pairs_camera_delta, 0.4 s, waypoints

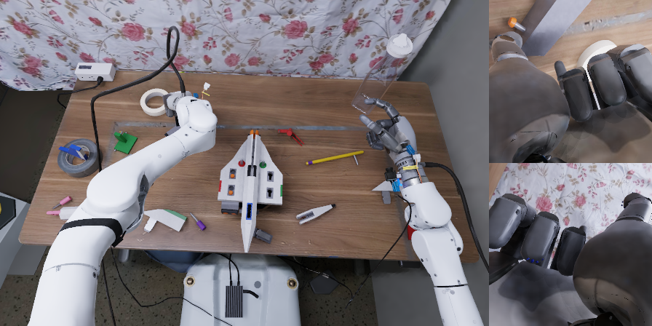R 309 -129 748, -88 -47 8, -41 65 -63, 61, tips -46 -133 235, -43 -206 237, -13 -144 135, 8 -147 132, 28 -154 129. L -201 -158 1031, -16 53 83, -67 -68 31, 54, tips -65 134 226, -66 200 227, -25 147 126, -5 154 128, 13 161 121. Camera 947, 1 -43 -90

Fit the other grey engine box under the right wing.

R: position x=+0 y=+0 z=+0 grip=+2 thumb thumb_x=+0 thumb_y=+0 thumb_z=+0 index index_x=+0 index_y=+1 index_z=+0 | L: position x=-13 y=+18 z=+31 rotation rx=+0.0 ry=-0.7 rz=-0.2 grip=+3 thumb thumb_x=+0 thumb_y=+1 thumb_z=+0 index index_x=+0 index_y=-1 index_z=+0
